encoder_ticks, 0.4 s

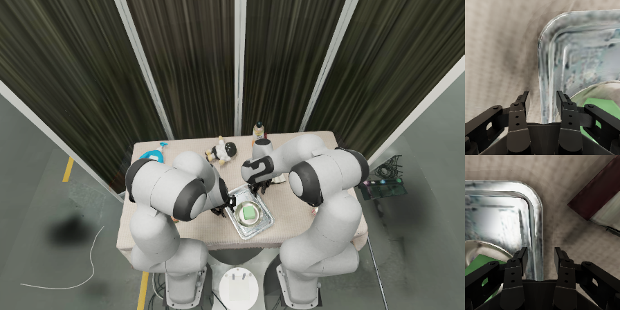R joints -2 15 21 -143 0 139 -54, 358 -95 38, -32 -2 -95, 46 -87 -14, 36. L joints -1 6 -28 -162 -47 155 -55, 258 66 25, -25 -27 -93, 46 -88 13, 36. Camera -158 32 1224, 53 1 -85, 1 -100 -1
2028,2222,2291,422,2047,3632,1433,36,2034,2116,1726,203,1509,3812,1425,36

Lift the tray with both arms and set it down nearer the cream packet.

2014,2147,2298,457,2087,3512,1393,36,2067,1931,1754,183,1588,3664,1368,36
